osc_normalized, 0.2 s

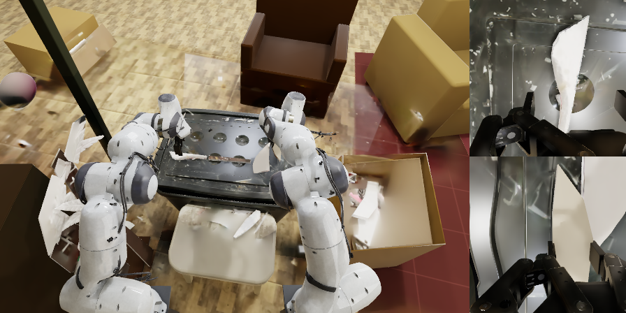R 710 -253 81, 0 12 -99, 8 99 12, 42. L 699 229 88, 0 0 -100, 100 -2 0, 88. Camera -95 -40 1177, 56 0 -83, -1 -100 -1

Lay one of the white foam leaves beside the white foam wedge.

[-0.068, 0.104, 0.073, 0.184, -0.030, 0.144, 0.97, -0.060, -0.056, 0.067, -0.107, 0.005, 0.039, -1.00]
